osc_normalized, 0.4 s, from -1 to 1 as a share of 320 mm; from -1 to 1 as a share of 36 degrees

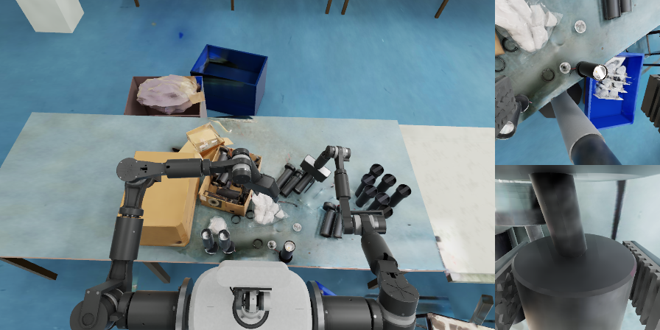R 715 -318 84, 10 14 -99, -60 -78 -17, 52. L 428 -64 412, -2 -37 -93, -50 -80 33, 80. Camera -99 28 1436, 55 -1 -84, 2 -100 3

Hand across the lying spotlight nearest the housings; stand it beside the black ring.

[-0.014, 0.052, 0.026, 0.083, -0.001, -0.041, 0.72, 0.001, 0.001, -0.001, 0.001, 0.001, 0.006, -1.00]
